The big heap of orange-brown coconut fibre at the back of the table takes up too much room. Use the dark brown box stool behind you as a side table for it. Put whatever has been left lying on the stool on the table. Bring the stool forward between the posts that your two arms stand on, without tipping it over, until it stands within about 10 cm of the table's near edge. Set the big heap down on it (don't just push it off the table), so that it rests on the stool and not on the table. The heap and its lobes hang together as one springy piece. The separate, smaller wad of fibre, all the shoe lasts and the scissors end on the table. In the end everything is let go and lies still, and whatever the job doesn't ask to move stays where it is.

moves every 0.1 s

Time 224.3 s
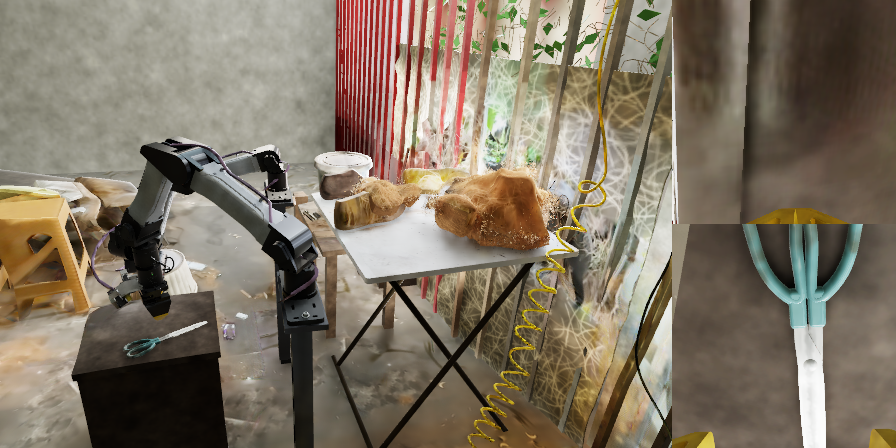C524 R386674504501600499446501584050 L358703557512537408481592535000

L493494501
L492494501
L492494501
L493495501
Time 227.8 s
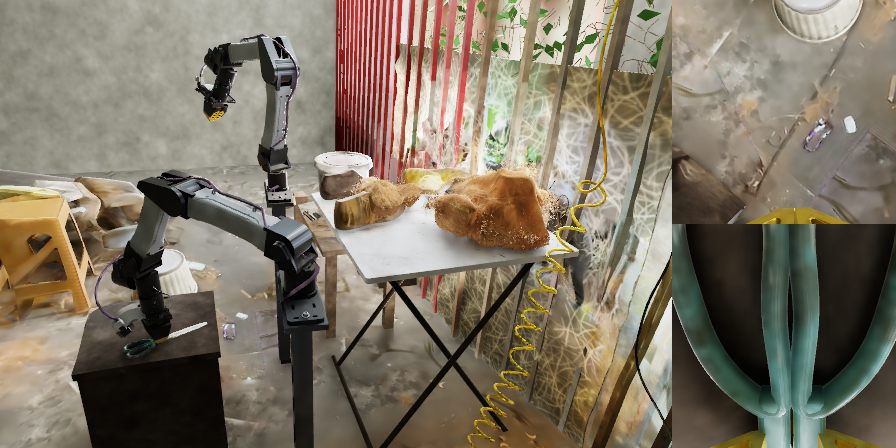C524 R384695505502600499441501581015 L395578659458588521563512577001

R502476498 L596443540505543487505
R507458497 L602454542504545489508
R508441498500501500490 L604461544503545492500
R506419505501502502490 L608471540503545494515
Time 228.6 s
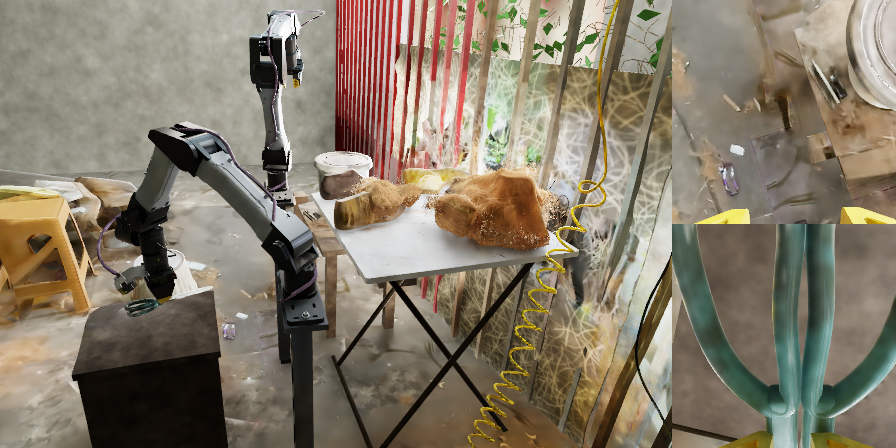C524 R391662506499600501445499583010 L463554678502586552599504490031

R537407508499507498490 L609478488507541496509
R538411503498507497490 L605477473506540495513
R538413500498506497490 L602477463506539495510
R537423497498506497490 L595478450506538495514
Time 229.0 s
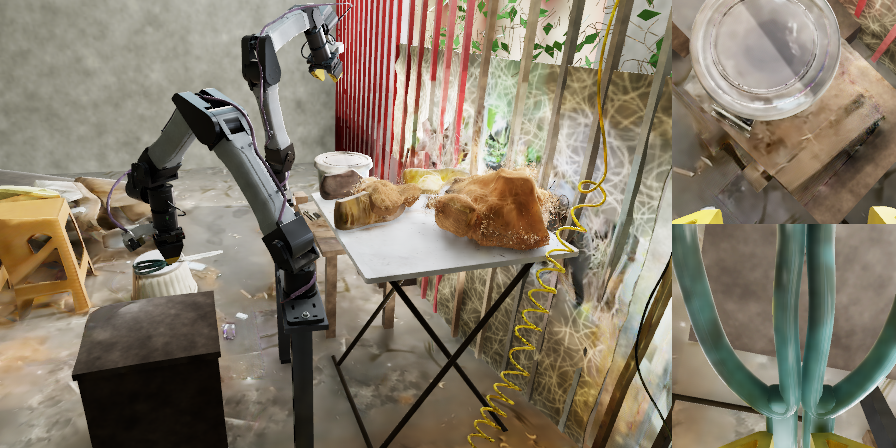C524 R398636511498600502451498587010 L498547666529581550584504445048

R536431495497505497490 L590479440505538494509
R532444494497504496490 L580479429504538494513
R527451494497504497490 L573477422504538493510
R519459496499503498490 L561477412503538492514
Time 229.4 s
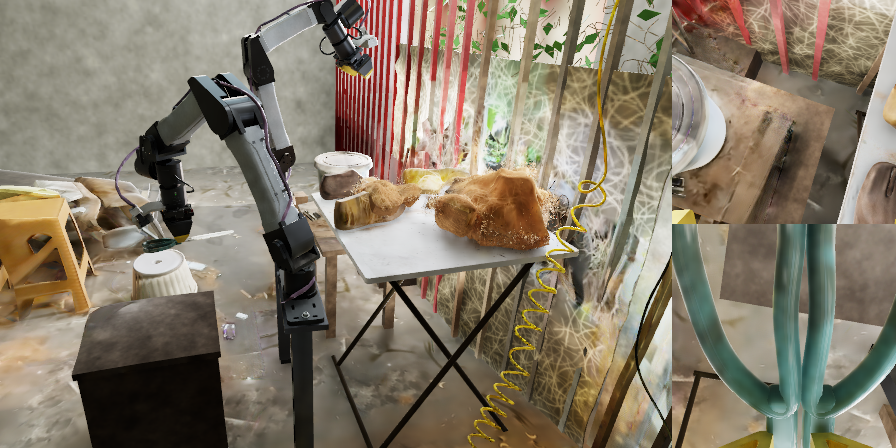C524 R405624510502600499454502589010 L522541640554577535551504414065

R514464497 L553477406502537492509
R509471497 L540477401501537492513
R508475498 L530476398501537492509
R506478499 L517480403500534492512
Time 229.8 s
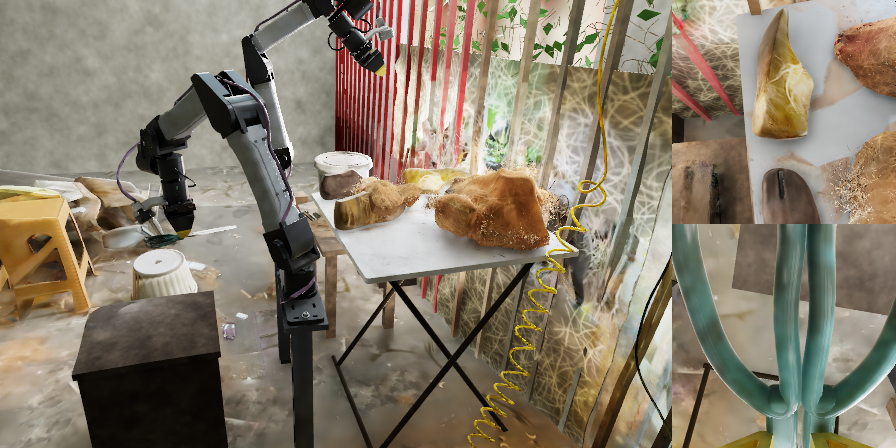C524 R407621509503600498455503589010 L532534605569572510509505401081

R505478500501501502490 L508481408499531493507
R504478501502502503490 L502483422498526494508
R504478501502502503490 L499482431497523494505
R503480501502501503490 L498486446497518495506
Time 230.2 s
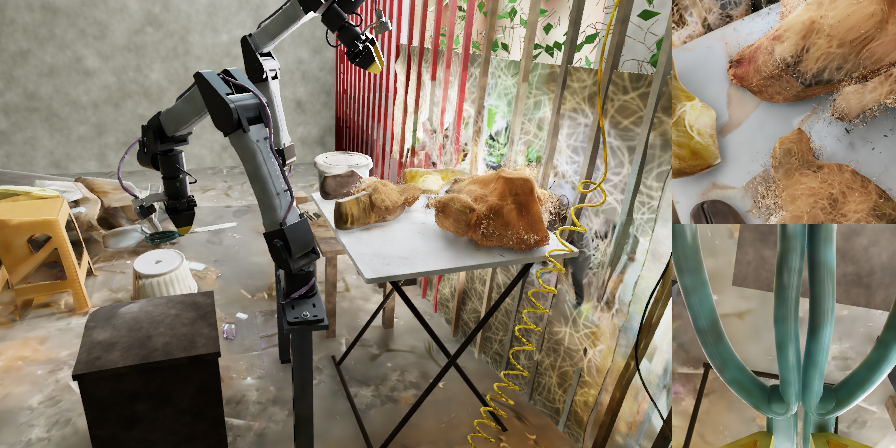C524 R408618510502600499455502589010 L529530580572568488479505402091

R502487500 L498489454498515496500
R501496499 L501492467498510497500
L504492475498507497500
R500502499 L507494484498504498500
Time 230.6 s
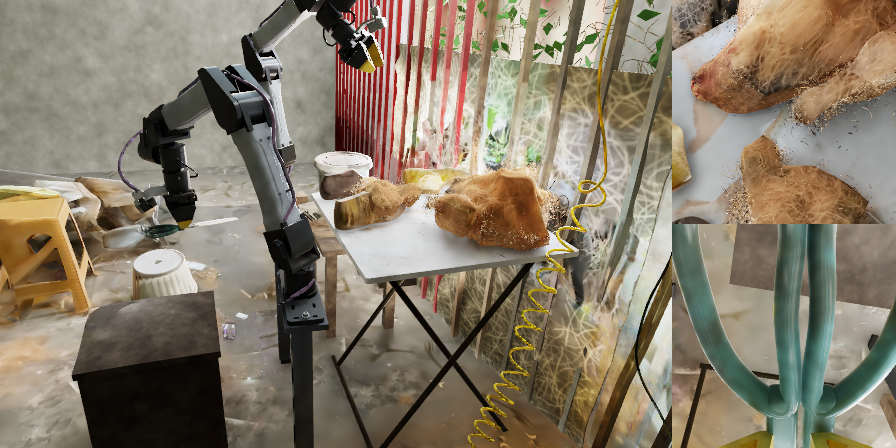C524 R408615510501600500455500589010 L527528572572567480469505405093

R500502500 L508494488497503498500
R500502500 L509495489497503498500
R500502500 L509496490497503498500
R500502500 L509496490497503498500
R500502500 L509496489498503498500
R500502500 L508496489498503499500
